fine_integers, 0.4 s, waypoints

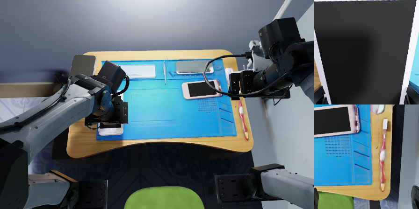R 242 -239 169, 20 1 -98, 0 -100 -1, 97. L 224 156 35, 8 -3 -100, 1 -100 3, 78. Camera -10 40 723, 37 -5 -93, -4 -100 3
24179,-23946,16922,-31199,35,-3110,9740,22414,15603,3473,31104,107,1247,7840

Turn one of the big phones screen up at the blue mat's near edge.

24173,-23944,16895,-31207,32,-3074,9798,21190,16389,2135,31348,243,571,3706
